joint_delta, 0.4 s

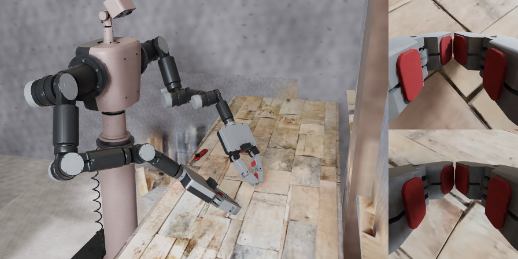R joints -74 60 -148 101 6 -38 -150, 598 -202 19, 63 46 -63, 58 -81 -1, 13. L joints -116 -108 136 -70 3 57 -16, 622 29 18, 55 -43 -71, -61 -79 0, 14. Camera 939 -1620 855, -32 88 -34, 94 34 0

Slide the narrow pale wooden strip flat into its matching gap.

R490496501513493494506499 L518505505472510511498499
